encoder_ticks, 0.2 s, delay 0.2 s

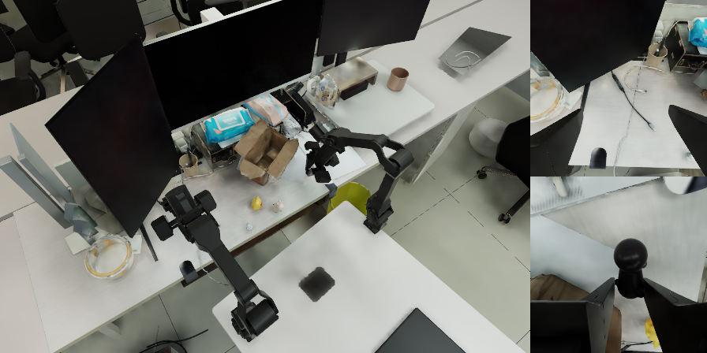R joints 1 91 56 -39 -18 119, 323 -243 67, 25 32 -91, -89 44 -9, 24. L joints 0 72 80 -49 1 0, 352 298 300, 75 -3 -66, -2 -100 2, 85. Camera -224 422 1230, 45 -36 -82, -62 -78 0
2062,3087,2682,1610,1842,3402,24,2043,2865,2957,1488,2060,2047,85

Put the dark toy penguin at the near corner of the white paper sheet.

2110,3104,2663,1647,1862,3498,18,2043,2865,2957,1488,2060,2047,85
